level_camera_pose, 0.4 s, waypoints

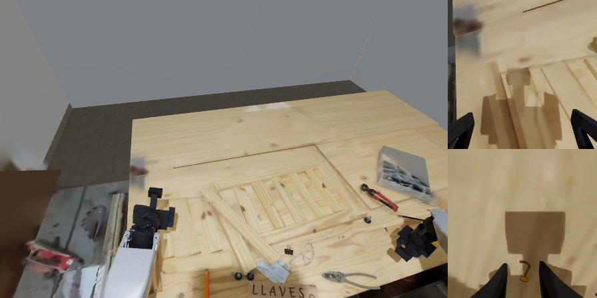R 723 853 354, 1 100 -1, -52 1 85, 30. L -221 728 441, -7 61 79, 99 13 -1, 89. Base. Camera 866, 2 68 73, 100 -3 0
R681713339501600499448501585030 L445682360493561579599513499089 B500500500

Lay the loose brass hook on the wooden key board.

R681714338501600498448503585000
